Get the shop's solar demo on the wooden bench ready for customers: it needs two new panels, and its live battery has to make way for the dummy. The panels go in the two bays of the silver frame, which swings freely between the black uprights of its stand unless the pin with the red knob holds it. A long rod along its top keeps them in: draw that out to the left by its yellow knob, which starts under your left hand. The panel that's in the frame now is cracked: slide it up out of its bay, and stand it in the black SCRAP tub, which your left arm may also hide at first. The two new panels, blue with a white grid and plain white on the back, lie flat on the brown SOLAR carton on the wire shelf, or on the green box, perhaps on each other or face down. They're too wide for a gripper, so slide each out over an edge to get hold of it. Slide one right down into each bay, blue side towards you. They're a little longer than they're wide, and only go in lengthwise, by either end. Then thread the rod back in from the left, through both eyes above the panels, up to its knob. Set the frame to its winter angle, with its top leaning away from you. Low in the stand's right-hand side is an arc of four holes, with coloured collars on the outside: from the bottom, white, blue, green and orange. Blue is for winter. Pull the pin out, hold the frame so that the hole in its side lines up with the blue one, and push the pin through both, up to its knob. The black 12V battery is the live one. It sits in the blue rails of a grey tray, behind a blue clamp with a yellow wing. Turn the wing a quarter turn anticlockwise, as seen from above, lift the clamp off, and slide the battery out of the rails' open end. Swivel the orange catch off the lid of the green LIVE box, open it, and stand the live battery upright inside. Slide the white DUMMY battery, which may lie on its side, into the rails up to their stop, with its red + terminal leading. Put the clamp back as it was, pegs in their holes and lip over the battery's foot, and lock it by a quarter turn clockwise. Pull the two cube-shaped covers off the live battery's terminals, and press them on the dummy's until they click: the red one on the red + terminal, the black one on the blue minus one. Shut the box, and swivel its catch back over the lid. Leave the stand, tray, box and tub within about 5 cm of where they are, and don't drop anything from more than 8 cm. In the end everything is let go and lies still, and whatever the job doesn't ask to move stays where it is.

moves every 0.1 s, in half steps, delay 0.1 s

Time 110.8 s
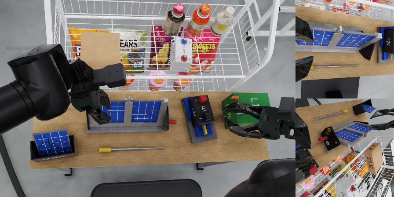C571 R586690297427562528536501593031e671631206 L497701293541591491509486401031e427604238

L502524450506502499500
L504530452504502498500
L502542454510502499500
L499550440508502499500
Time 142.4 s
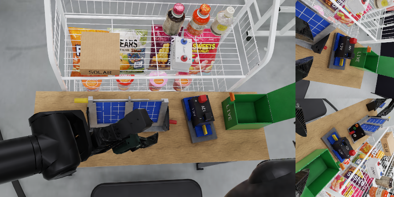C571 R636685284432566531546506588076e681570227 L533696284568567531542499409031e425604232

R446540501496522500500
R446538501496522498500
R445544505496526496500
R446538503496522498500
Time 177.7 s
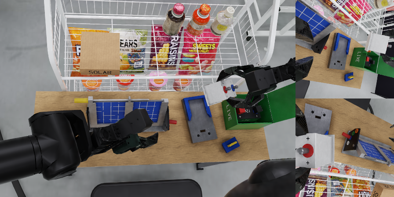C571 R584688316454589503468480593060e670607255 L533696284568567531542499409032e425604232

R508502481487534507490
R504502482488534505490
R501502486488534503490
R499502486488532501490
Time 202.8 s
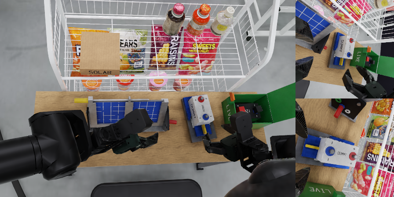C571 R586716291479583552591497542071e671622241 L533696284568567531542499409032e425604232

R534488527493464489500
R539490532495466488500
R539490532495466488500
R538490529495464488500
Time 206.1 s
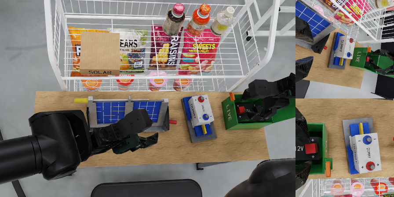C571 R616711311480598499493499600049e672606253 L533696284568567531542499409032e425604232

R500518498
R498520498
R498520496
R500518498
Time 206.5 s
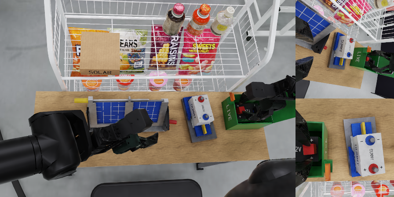C571 R616716311480598498492500600041e671608254 L533696284568567531542499409032e425604232

R500518498
R498518498
R498516498
R498510498
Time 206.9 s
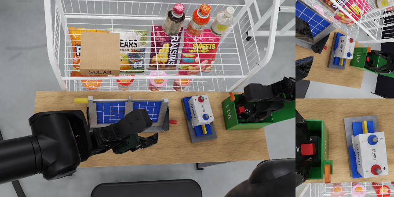C571 R616719311480598498492500600041e670609255 L533696284568567531542499409032e425604232

R500506496
R498502498
hold
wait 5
R500500500500500500469
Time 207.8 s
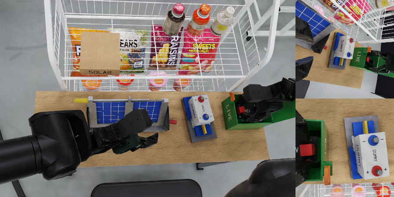C571 R616720310480598498492500600041e669609255 L533696284568567531542499409032e425604232

R500500500500500500469
R500500500500500500477
R500500500500500500489
R500500500500500500489
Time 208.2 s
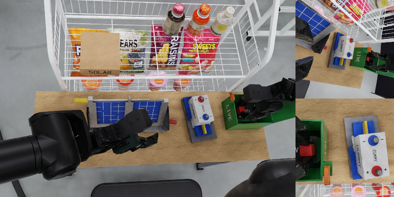C571 R616720310480598498492500600021e669610255 L533696284568567531542499409032e425604232

R500500500500500500489
R500490500
R500480500
R500474502
R500476502
R500472502
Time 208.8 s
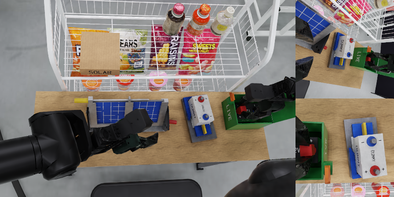C571 R616717310480598498492501600021e670608254 L533696284568567531542499409032e425604232

R498468502
R496454504
R496442504
R484450505
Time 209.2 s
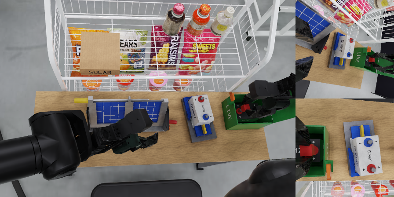C571 R616710310480598497492501600021e672606253 L533696284568567531542499409032e425604232

R472464501
R448482497
R430490498
R444494497
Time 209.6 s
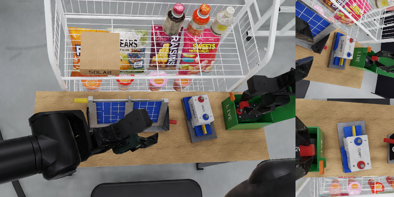C571 R609705310480598498492501600021e671605255 L533696284568567531542499409032e425604232

R449496505e476524524
R438500515e465530533
R425504513
R459502510
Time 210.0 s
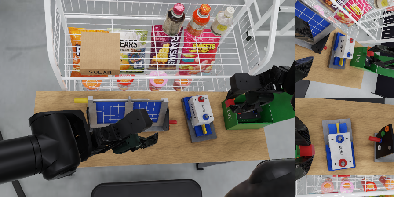C571 R596704311480598498491500600021e665609261 L533696284568567531542499409032e425604232

R460502517
R452506524
R442504525
R466502523
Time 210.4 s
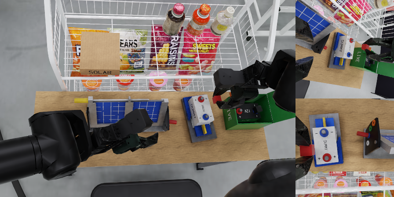C571 R587705314480598498491500600021e658612267 L533696284568567531542499409032e425604232

R472504520
R476506516
R481504512
R491510507
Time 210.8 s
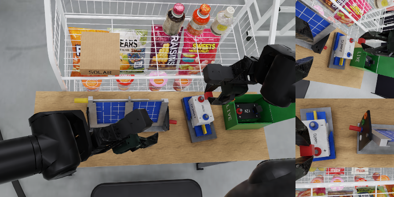C571 R580707318480598498491500600021e652614271 L533696284568567531542499409032e425604232

R498514504
R500516502
R498514502
R498514500
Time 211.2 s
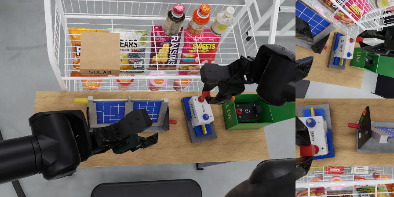C571 R579709319480598498492500600021e650616272 L533696284568567531542499409032e425604232

R498516500
R500512500
R500506500
hold
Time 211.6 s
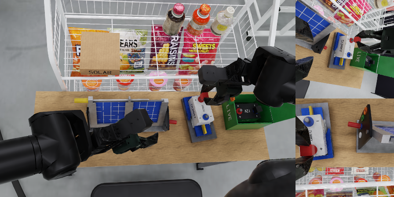C571 R578712319480598498492500600021e649617272 L533696284568567531542499409032e425604232

hold
hold
R502504500
R502506498
R500512498
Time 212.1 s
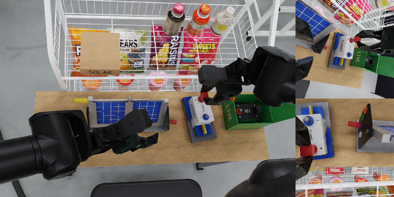C571 R579712319480598498492500600021e649617272 L533696284568567531542499409032e425604232

R500518500
R500518500
R502516498
R502512500
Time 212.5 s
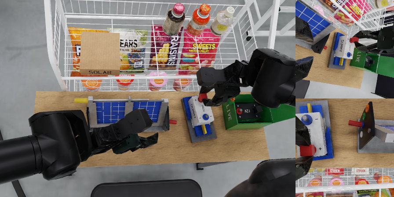C571 R578715319480598498492500600021e648619272 L533696284568567531542499409032e425604232

R502514500
R502516500
R502514498
R502508498
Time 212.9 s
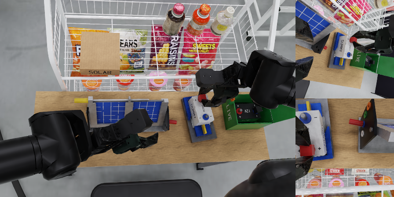C571 R578717319480598498492500600021e647620272 L533696284568567531542499409032e425604232

R502508498
R502508498
R502508498
R502508498
R502508498
R502508498
R502508498
R502508498
R502508498
R502508498
R502508498
R502508498
R502504498500500500520
R502502500500500500520
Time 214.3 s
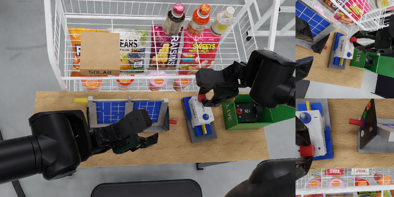C571 R578717319479598498491500600023e648619272 L533696284568567531542499409032e425604232

R502472500500500500516
R502442500500500500506
R508440503
R514456501500500500500
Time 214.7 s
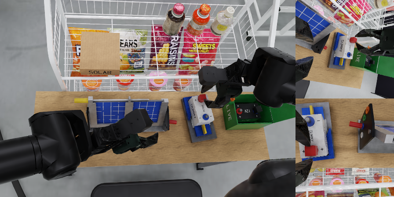C571 R579713319480598498492501600040e649618272 L533696284568567531542499409032e425604232

R539472495500500496500
R555476495
R567482490500500496500
R569484490500500496500
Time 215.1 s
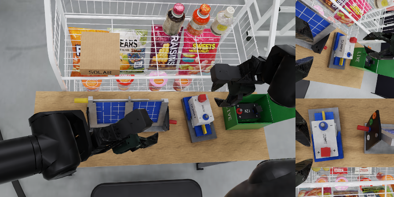C571 R588706318482598498492500600040e656612269 L533696284568567531542499409032e425604232

R567484490500498496500
R545488494
R543494494500500496500
R557498491
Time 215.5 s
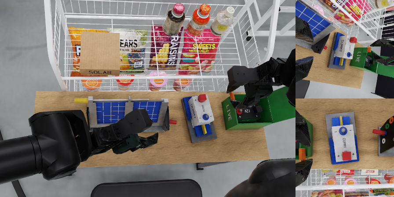C571 R599704317484599498492500600040e663609264 L533696284568567531542499409032e425604232

R573500490500500496500e536492459
R545500494e520500474
R541508492500500498500
R555512491500500496500
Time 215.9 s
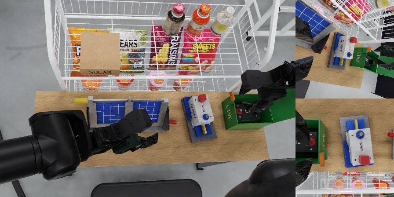C571 R612704315487599499491500600040e669607257 L533696284568567531542499409032e425604232

R569516488
R547512492498500496500
R541512496
R535512495
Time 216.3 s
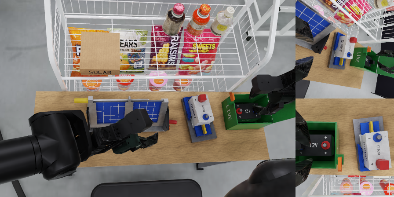C571 R622707314489599499491500600040e672606253 L533696284568567531542499409032e425604232

R539512495500502498500
R531508495
R524506496500500498500
R520506498
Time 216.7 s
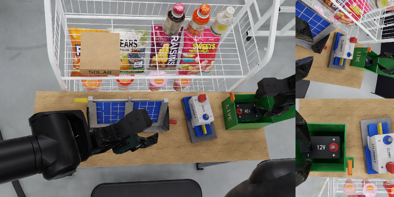C571 R628709313490600499491500600040e673605251 L533696284568567531542499409032e425604232

R516506497
R516506497
R518506498
R516504497500500498500
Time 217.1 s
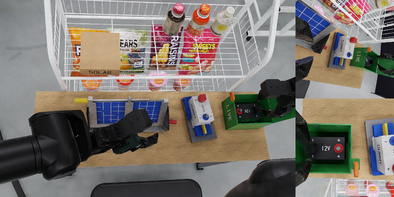C571 R631710312490600499491500600040e674605249 L533696284568567531542499409032e425604232

R512502497
R504502498
hold
hold
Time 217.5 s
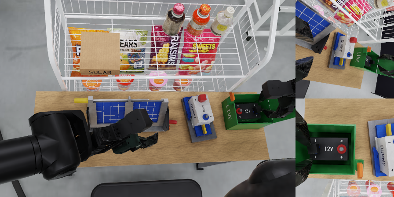C571 R633710312491600499491500600040e674605249 L533696284568567531542499409032e425604232

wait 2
R502514498
R502528498
R500530496
R500516498
R500512500
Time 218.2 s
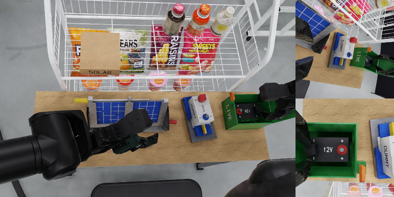C571 R633715312491600499491500600040e674606250 L533696284568567531542499409032e425604232

R498514500
R498516498
R500516498
R500516500
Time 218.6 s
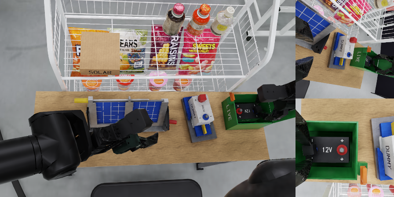C571 R633718312492600499491500600040e673607250 L533696284568567531542499409032e425604232

R498514498
R498508498
R498504498
hold
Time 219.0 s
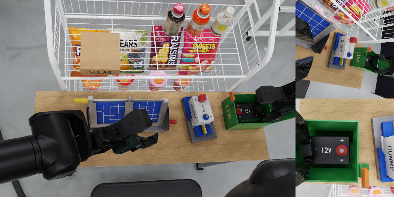C571 R633720312492600499491500600040e672608251 L533696284568567531542499409032e425604232

hold
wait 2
R500500500500500500470
R502500500500500498470
R502500500500500498477
